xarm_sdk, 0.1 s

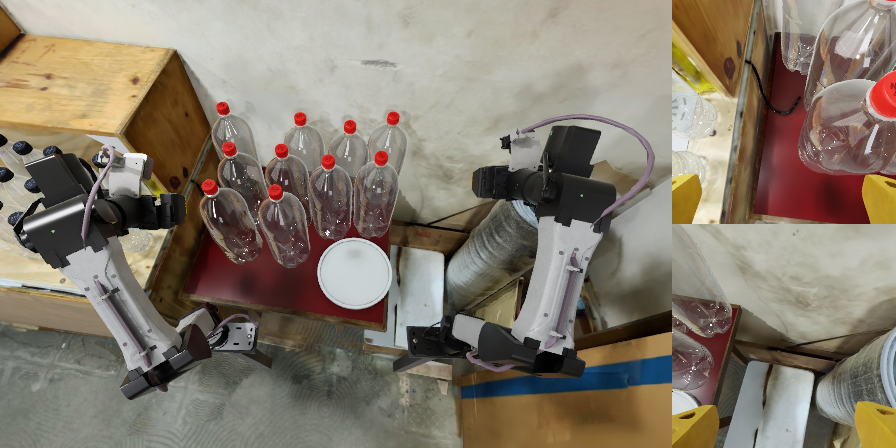R 277 -342 373, 70 4 -71, 8 -100 2, 67. L 196 362 371, 68 -2 -73, -3 -100 0, 82. Camera -145 -4 913, 49 0 -87, 2 -100 1
right.set_servo_cartesian([277.5, -342.4, 372.8, 178.2, -44.5, 6.1])
right.set_gripper_position(602)
left.set_servo_cartesian([195.7, 361.6, 371.1, -179.9, -43.0, -1.5])
left.set_gripper_position(738)

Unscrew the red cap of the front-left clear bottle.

right.set_servo_cartesian([271.7, -303.5, 415.0, 178.5, -55.1, 11.9])
right.set_gripper_position(493)
left.set_servo_cartesian([202.4, 344.7, 415.4, -179.8, -56.7, -9.6])
left.set_gripper_position(710)
